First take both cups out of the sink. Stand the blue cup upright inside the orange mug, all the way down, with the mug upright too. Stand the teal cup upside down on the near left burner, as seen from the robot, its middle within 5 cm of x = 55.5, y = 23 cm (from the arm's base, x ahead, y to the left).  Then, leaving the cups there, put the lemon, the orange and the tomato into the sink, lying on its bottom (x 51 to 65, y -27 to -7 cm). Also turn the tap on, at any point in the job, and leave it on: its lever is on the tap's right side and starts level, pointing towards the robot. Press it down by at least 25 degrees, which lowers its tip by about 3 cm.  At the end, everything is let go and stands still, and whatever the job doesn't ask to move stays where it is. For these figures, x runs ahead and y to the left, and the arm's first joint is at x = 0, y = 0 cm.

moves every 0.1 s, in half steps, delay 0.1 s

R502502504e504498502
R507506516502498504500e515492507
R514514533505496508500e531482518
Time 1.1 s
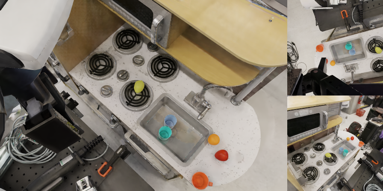C568 R471580277512599493447513584088e366516209

R526524556509492511500e552470530
R540534581515490515500e577460545
R553546601517488519500e600452559
R566560614520488523500e621450576
R577576623520488525500e641452595
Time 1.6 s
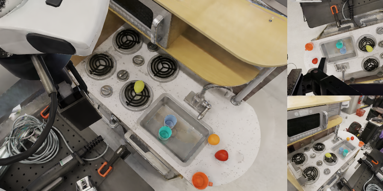C568 R475587289505600501443502582088e377511216

R585592630520490527500e656460610
R595610634518492525500e667472625
R601630633516496523500e674490638
R609652629513498519500e675510650
R612674619511502517500e673532659
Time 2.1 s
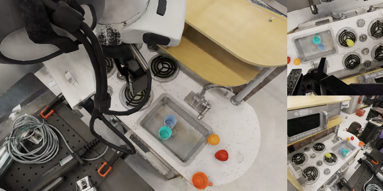C568 R489608311491599512442485580088e402508235

R613694604509504513500e668554663
R612710587505506508500e658576664
R611722567500506502500e645596662
R606730549496506498500e629614658
R598734529494506494500e613630651
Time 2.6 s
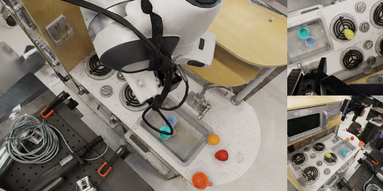C568 R505646324486598516448479583088e427518261

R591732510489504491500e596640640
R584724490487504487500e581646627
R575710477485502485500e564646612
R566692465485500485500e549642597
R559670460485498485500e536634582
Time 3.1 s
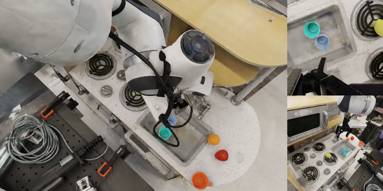C568 R516687320491599508451488586088e442540282

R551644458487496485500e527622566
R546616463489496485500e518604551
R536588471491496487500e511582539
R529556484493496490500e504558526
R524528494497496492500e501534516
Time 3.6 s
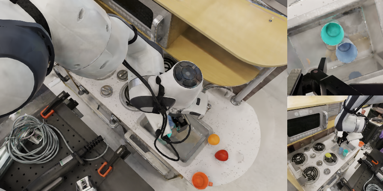C568 R521709312497600500450499587088e447557291

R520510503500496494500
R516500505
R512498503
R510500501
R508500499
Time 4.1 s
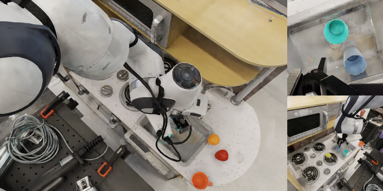C568 R523710312499600500449500586088e447560293

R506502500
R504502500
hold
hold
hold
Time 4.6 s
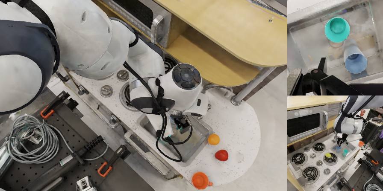C568 R523710312500600500448500586088e447561293

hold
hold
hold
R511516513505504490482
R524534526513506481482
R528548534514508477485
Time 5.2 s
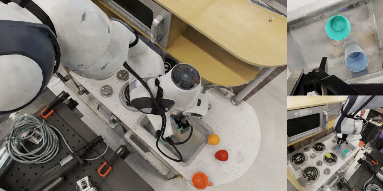C568 R526711314505600501450501586075e447563293

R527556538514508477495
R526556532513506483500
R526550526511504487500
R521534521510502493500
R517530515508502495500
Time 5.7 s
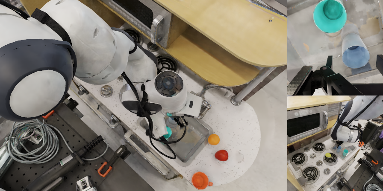C568 R529720318517598506452502588070e450570294

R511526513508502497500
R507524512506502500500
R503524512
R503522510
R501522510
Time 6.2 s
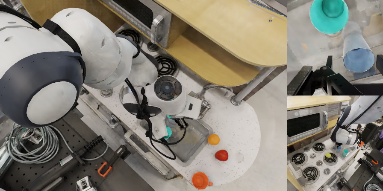C568 R530724318518598507453502588070e452575294

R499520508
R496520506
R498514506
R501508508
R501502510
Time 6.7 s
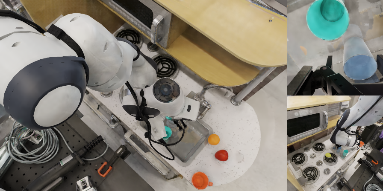C568 R529727318518598507453502588070e452577294

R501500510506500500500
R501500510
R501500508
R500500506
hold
